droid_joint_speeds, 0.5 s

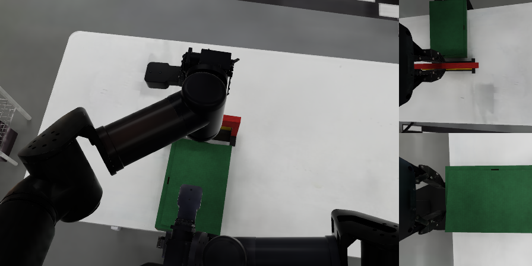R joints -41 -13 102 -97 -120 -10 -79, 192 69 16, 7 -1 -100, -4 -100 0, 70. L joints -55 10 -70 -69 144 -52 82, 505 60 128, 2 0 -100, 100 -3 2, 16. Camera 141 28 926, 37 4 -93, 12 -99 0

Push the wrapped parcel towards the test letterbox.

[0.00, 0.00, 0.00, 0.00, 0.00, 0.00, 0.00, 0.29, -0.10, -0.04, -0.18, 0.06, 0.28, -0.06, -0.14, 1.00]
